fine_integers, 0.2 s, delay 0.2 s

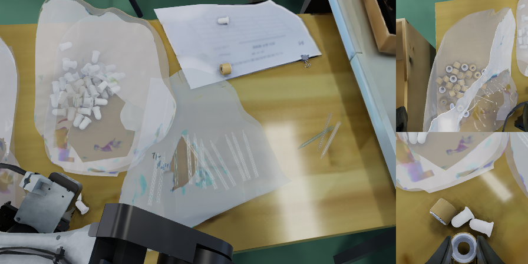R 217 64 30, 65 -38 -65, -51 -86 0, 21. L 279 291 314, 50 -1 -87, -1 -100 0, 98. Camera 9 -5 707, 44 -20 -88, -9 -98 18
21668,6437,3022,25782,-7044,11840,2066,27865,29144,31363,30327,-94,8045,9807

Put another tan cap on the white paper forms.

22326,2361,8444,26392,-8061,11503,1464,27859,29134,31370,30318,-92,8045,9820
